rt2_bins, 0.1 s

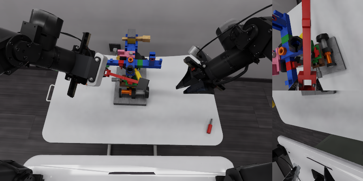R 257 -152 249, -10 61 -78, -14 -79 -60, 30. L 295 86 273, 21 -70 -68, -81 26 -52, 21. Camera 0 -1 700, 48 -2 -88, 1 -100 3

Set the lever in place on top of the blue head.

0 125 138 131 130 124 136 176 120 124 126 127 123 121 255
